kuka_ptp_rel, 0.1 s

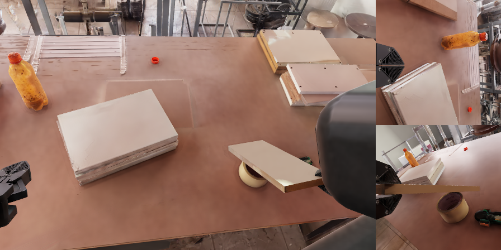R joints 75 -2 -47 -142 -158 50 -37, 165 -245 212, 68 53 -51, -65 11 -75, 16. L joints 15 33 31 -141 30 71 -26, 431 339 191, 74 -27 -61, -35 -94 0, 0. Camera 76 189 728, 50 -33 -80, -42 -90 11

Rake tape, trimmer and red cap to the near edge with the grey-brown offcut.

R: PTP_REL {A1 1.82, A2 -0.47, A3 0.17, A4 -0.29, A5 1.68, A6 0.13, A7 3.35}
R: GRIP(0.0)
